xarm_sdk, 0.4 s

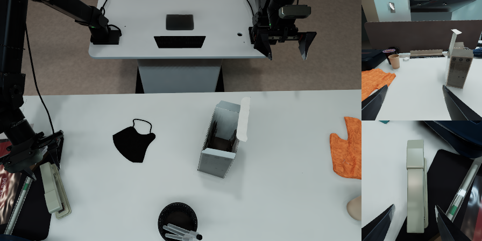R 528 -365 47, 60 34 -72, 47 -88 -2, 64. L 251 295 180, 100 -3 0, -3 -100 -3, 88. Camera 729 -4 707, -47 0 -88, 1 100 0
right.set_servo_cartesian([528.2, -365.4, 46.6, -178.5, -43.7, 26.9])
right.set_gripper_position(617)
left.set_servo_cartesian([251.1, 295.0, 180.1, -94.5, -88.5, -86.9])
left.set_gripper_position(850)

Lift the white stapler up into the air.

right.set_servo_cartesian([538.2, -361.9, 36.4, -179.0, -43.7, 27.1])
right.set_gripper_position(619)
